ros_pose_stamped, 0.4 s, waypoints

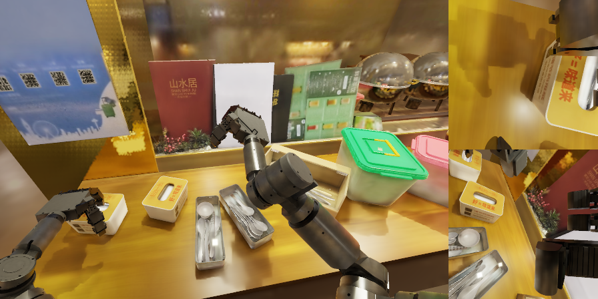R 592 6 377, 30 66 -69, -88 47 7, 70, tips -59 -53 145, -78 -132 143, -55 -153 142, -6 -90 64. L 447 443 127, -10 -24 -97, 72 66 -24, 124, tips -61 50 146, -93 189 127, -71 215 121, -11 105 32. Base. Camera 53 -1 707, 81 0 -58, 1 -100 0
right_pose: {position: {x: 0.5921, y: 0.0061, z: 0.3773}, orientation: {x: -0.462, y: 0.794, z: 0.230, w: 0.321}}
right_gripper: {position: 0.0699}
right_thumb: {thumb_x: -0.0595, thumb_y: -0.0529, thumb_z: 0.1448}
right_index: {index_x: -0.0782, index_y: -0.1319, index_z: 0.1435}
right_middle: {middle_x: -0.0554, middle_y: -0.1528, middle_z: 0.1419}
right_ring: {ring_x: -0.0056, ring_y: -0.0901, ring_z: 0.0640}
left_pose: {position: {x: 0.4471, y: 0.4435, z: 0.1275}, orientation: {x: 0.393, y: 0.910, z: -0.132, w: 0.001}}
left_gripper: {position: 0.1240}
left_thumb: {thumb_x: -0.0615, thumb_y: 0.0496, thumb_z: 0.1460}
left_index: {index_x: -0.0927, index_y: 0.1886, index_z: 0.1270}
left_middle: {middle_x: -0.0712, middle_y: 0.2150, middle_z: 0.1212}
left_ring: {ring_x: -0.0112, ring_y: 0.1046, ring_z: 0.0317}
base: {forward: 0.0000, left: 0.0000, turn_left: 0.000}

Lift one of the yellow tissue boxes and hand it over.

right_pose: {position: {x: 0.5921, y: 0.0061, z: 0.3771}, orientation: {x: -0.461, y: 0.795, z: 0.229, w: 0.320}}
right_gripper: {position: 0.0723}
right_index: {index_x: -0.0777, index_y: -0.1311, index_z: 0.1432}
right_middle: {middle_x: -0.0550, middle_y: -0.1521, middle_z: 0.1417}
right_ring: {ring_x: -0.0056, ring_y: -0.0900, ring_z: 0.0639}
left_pose: {position: {x: 0.4933, y: 0.4424, z: 0.1463}, orientation: {x: 0.475, y: 0.858, z: -0.192, w: 0.033}}
left_gripper: {position: 0.0826}
left_thumb: {thumb_x: -0.0591, thumb_y: 0.0678, thumb_z: 0.1387}
left_index: {index_x: -0.0739, index_y: 0.1554, index_z: 0.1296}
left_middle: {middle_x: -0.0531, middle_y: 0.1837, middle_z: 0.1297}
left_ring: {ring_x: -0.0110, ring_y: 0.1046, ring_z: 0.0322}
